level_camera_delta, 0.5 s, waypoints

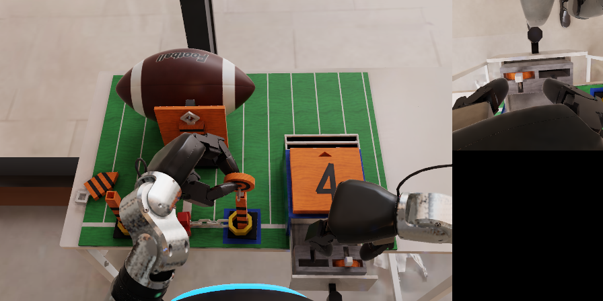R 139 653 218, -3 98 -17, -99 -1 10, 39, tips -14 60 130, -15 107 127, -48 44 59. L -25 577 297, 76 65 -8, 11 0 99, 9, tips 6 79 121, 8 95 127, 47 44 55. Camera 757, -5 85 52, 100 5 0

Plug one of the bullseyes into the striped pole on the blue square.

R512509497520490498498i500500500m500500500 L500500500500500500491t500499500i500500500
